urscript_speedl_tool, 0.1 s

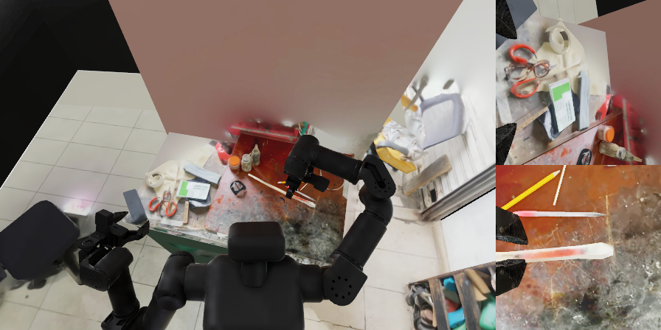R 177 1089 522, -1 100 0, -48 0 -88, 16. L -443 1004 392, 29 58 76, 93 2 -37, 95. Camera 1165, -1 85 53, 100 2 0

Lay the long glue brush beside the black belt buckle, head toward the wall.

speedl(in_tool([-0.049, 0.018, -0.003, 0.02, 0.00, -0.80]), a=5) # right
rq_move(255) # right
speedl(in_tool([0.000, 0.000, 0.000, 0.00, 0.00, 0.00]), a=5) # left
rq_move(0) # left
